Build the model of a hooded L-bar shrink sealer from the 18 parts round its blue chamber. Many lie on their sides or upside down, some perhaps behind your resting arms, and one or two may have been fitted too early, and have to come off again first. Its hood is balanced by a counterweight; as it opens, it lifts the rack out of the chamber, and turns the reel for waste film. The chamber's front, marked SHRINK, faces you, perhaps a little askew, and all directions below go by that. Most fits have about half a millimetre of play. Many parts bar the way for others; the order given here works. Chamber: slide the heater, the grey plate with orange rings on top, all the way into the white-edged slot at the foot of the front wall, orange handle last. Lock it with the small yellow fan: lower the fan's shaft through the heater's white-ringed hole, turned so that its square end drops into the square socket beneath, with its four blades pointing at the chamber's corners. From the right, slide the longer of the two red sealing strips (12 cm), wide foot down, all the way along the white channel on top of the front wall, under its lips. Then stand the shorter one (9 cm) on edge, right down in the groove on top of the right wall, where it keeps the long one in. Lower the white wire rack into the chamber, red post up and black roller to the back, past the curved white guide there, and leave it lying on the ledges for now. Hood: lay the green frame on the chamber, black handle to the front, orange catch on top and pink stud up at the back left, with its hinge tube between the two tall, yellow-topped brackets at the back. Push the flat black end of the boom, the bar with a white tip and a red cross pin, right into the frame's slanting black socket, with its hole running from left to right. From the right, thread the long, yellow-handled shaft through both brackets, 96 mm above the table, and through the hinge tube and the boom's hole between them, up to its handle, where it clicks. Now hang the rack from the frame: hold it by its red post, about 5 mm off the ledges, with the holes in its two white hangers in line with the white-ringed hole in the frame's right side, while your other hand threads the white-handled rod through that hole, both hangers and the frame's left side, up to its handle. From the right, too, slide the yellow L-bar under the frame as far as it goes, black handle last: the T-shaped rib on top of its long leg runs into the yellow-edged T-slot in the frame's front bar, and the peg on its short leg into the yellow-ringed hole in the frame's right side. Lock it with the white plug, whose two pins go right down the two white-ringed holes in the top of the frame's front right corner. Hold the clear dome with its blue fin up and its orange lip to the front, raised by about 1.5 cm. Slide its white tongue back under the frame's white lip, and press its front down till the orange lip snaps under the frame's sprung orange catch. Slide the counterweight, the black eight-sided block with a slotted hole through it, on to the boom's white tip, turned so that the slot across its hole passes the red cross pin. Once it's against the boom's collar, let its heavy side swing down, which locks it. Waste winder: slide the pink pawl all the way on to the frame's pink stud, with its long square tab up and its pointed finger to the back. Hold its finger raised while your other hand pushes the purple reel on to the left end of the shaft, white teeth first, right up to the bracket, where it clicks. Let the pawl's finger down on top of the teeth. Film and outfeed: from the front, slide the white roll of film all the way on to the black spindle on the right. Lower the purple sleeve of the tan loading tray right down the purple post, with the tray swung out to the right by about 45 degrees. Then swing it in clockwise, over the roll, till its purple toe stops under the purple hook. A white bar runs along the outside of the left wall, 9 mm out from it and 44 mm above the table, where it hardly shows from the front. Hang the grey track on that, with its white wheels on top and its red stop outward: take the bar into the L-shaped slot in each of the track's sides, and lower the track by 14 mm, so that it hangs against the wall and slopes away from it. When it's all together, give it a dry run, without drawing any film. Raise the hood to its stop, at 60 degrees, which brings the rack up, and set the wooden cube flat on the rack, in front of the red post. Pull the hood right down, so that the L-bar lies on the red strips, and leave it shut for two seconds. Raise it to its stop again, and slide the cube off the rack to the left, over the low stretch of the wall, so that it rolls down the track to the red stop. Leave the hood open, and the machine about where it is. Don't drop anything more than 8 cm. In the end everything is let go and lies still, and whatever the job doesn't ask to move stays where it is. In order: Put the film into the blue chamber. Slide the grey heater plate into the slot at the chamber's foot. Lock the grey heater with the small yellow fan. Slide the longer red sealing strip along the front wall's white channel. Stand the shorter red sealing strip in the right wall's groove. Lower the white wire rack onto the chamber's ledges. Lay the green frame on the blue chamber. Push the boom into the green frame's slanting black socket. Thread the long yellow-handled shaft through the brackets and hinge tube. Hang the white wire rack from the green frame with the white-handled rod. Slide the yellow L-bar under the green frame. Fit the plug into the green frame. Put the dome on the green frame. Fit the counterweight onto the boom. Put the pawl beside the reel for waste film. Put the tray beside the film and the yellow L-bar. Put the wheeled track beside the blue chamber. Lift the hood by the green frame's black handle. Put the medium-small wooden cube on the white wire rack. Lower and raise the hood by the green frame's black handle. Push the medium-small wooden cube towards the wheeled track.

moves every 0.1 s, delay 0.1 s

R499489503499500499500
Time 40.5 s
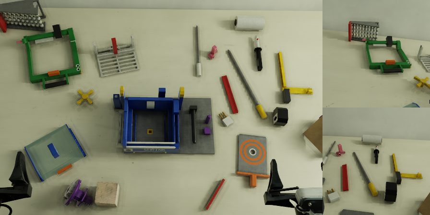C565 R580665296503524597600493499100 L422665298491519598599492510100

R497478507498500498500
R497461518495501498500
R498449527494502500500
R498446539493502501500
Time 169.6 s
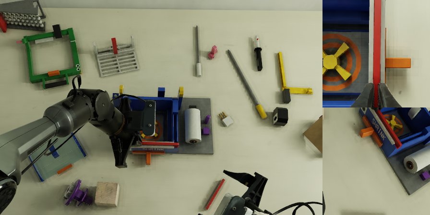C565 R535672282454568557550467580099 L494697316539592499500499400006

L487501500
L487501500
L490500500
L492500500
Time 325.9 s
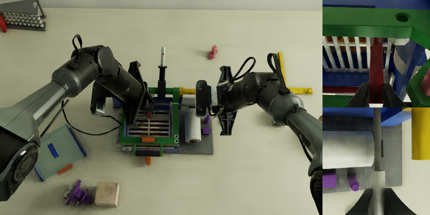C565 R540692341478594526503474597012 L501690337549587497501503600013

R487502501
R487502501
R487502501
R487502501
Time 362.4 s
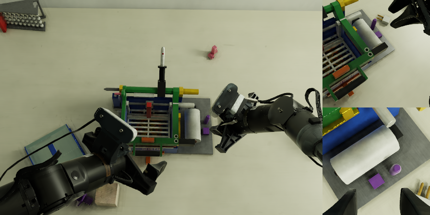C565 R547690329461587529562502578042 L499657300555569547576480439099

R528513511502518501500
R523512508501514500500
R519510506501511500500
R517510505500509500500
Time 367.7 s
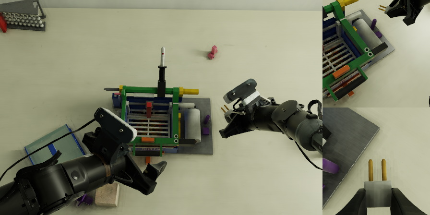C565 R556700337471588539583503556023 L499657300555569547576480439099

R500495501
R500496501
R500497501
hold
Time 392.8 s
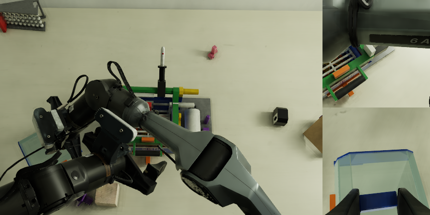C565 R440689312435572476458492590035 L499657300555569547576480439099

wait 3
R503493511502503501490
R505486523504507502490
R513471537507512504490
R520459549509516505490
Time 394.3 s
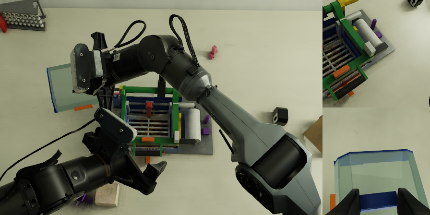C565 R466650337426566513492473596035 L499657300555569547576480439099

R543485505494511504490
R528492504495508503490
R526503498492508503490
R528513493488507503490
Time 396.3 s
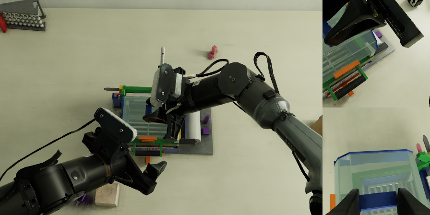C565 R500667325431572507515505599035 L499657300555569547576480439099

R501517506498503499490
R500514505
R500512504
R500510504
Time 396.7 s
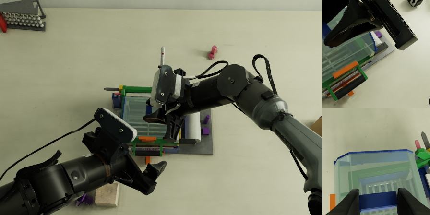C565 R500668326431572507516505598035 L499657300555569547576480439099

R500510503
R500510503
R500510503
R501508503
R501505502
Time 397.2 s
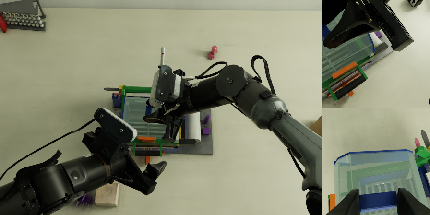C565 R500670326431572507517507598035 L499657300555569547576480439099

R501502501
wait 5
R500501502
R500502504501500500490
R500504506
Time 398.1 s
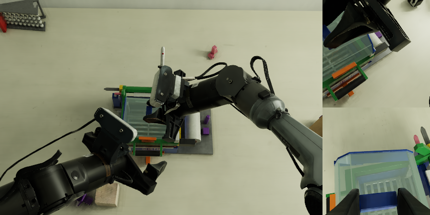C565 R501671327431572507518507598035 L499657300555569547576480439099

R500505507502501500490
R500504506
R500506504
R500507502
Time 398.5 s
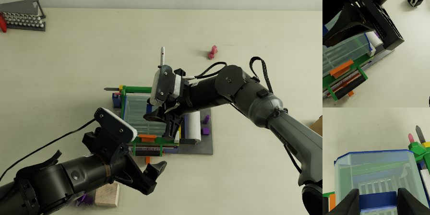C565 R501673329431572509518505598035 L499657300555569547576480439099

R500508501
R500508500
R500508500
R500508500
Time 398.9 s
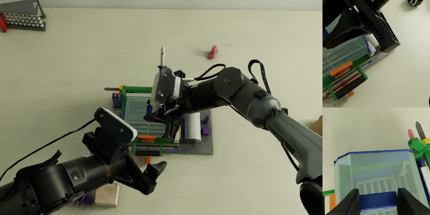C565 R501675329431572509519505598035 L499657300555569547576480439099

R500506500
R500503500
R500503500
R500503500
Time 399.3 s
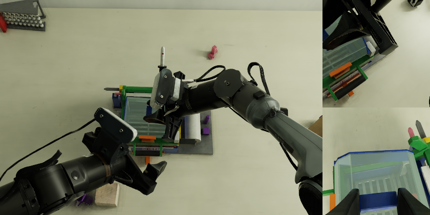C565 R501676329431572510518504598035 L499657300555569547576480439099

R500503499
R500503499
R500502500
R500502500
R500502499
R500502499
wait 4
R500500501
R499499502501500501490
R498499504
R498500505
R496499504501499500490
R495499504
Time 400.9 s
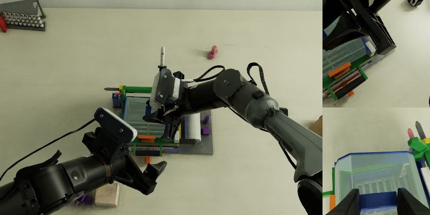C565 R500676330431571510519505598035 L499657300555569547576480439099

R498499505501497500490
R500498506501496500490
R500500500500500500490
R500500500
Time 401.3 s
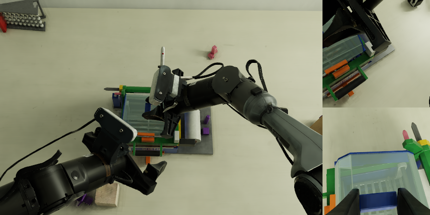C565 R500676331430571509518505598035 L499657300555569547576480439099

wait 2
R499500497502498500490
R499500495505497500490
R500502495509496500490
R501504494512495500490
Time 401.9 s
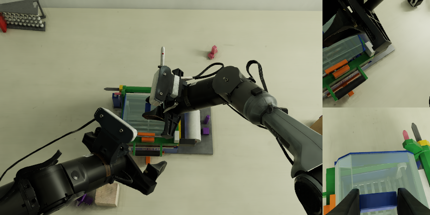C565 R500677331430570512516500599035 L499657300555569547576480439099

R501505494511496500490
R501506494509497500490
R500506494508498500490
R500507494507499500490
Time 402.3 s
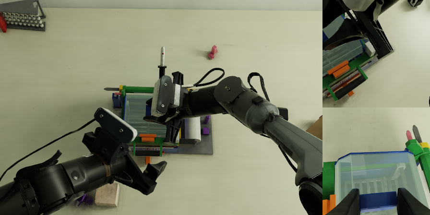C565 R500678330429568518514489598035 L499657300555569547576480439099

R500506495505499499490
R500505496
R500504496
R500503496
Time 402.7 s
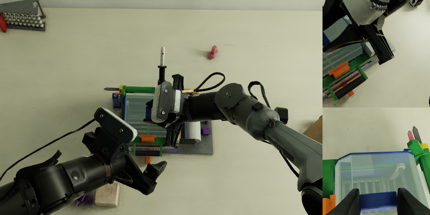C565 R500678330429568520514485598035 L499657300555569547576480439099

R500503496
R500503497
R500503497
R500503496
R500503496
R500503497499499499515
R500503497499499499515
R500503497499499499512
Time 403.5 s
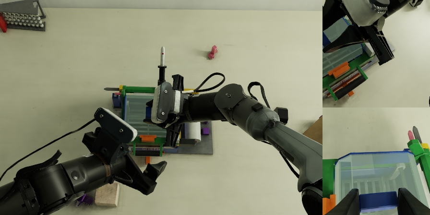C565 R501680329430569520514486598047 L499657300555569547576480439099

hold
R498495501
R498495501
R498495501
R498495501
R498496501
R498496501
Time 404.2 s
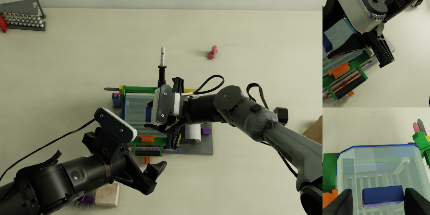C565 R501680329431570520513486598048 L499657300555569547576480439099

R499497500
R499498500
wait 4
R504496498
R509492498
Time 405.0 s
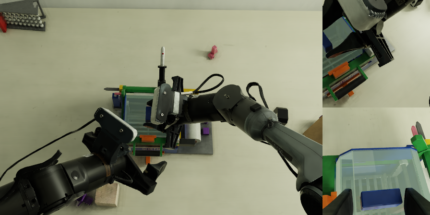C565 R500679329430569519513486598048 L499657300555569547576480439099

R518484497
R527479497
R537485504501501496500
R543493509502500492500
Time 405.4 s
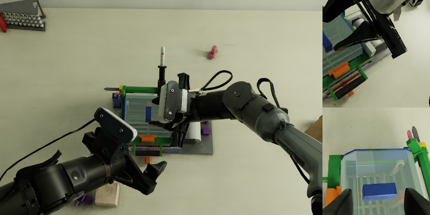C565 R506673328430569519512484598048 L499657300555569547576480439099

R537500510501500491500
R536504513501500490500
R538507516501501489500
R542510518501501487500
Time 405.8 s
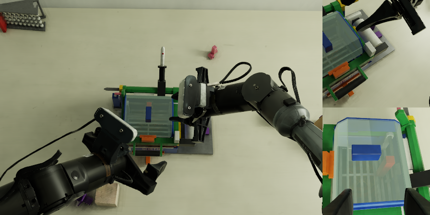C565 R520674332439577520508481598048 L499657300555569547576480439099

R544513518500501486500
R545515517498502486500
R545517515497502486500
R546517513497503487507
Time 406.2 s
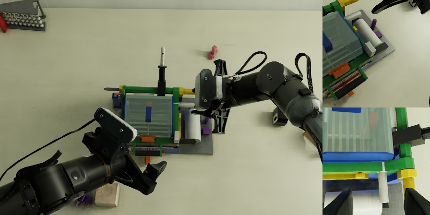C565 R531676337450584520506480598048 L499657300555569547576480439099

R546517512496503487507
R546517512496503487500
R547517510495503487505
R548518508495503487505
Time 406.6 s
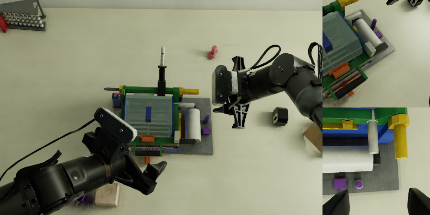C565 R547681341464592518505483598057 L499657300555569547576480439099

R547517507494504487500
R547517505494504487500
R547517504494504488500
R548517503493504488500
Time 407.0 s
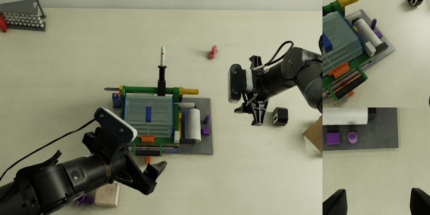C565 R560684342476596514506487599059 L499657300555569547576480439099

R548516502493505488507
R549515500493505488507
R546515499493504489500
R534512499494503492500
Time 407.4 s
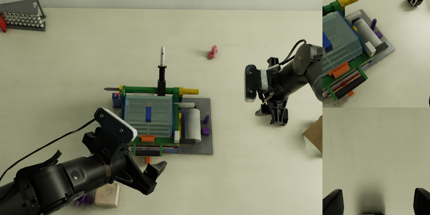C565 R574688342489599508508493599065 L499657300555569547576480439099

R528510498495503493500
R525509498496503494500
R525508497496503494500
R523508497496503495500
